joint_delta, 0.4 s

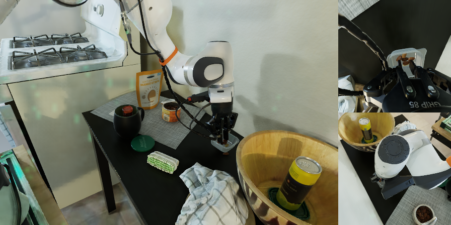R joints 13 50 -28 -97 9 143 91, 659 -184 32, -1 -26 -97, 97 -24 5, 28. Camera 95 -437 502, 61 58 -54, 71 -70 5

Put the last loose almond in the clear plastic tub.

R504462494489506476504520
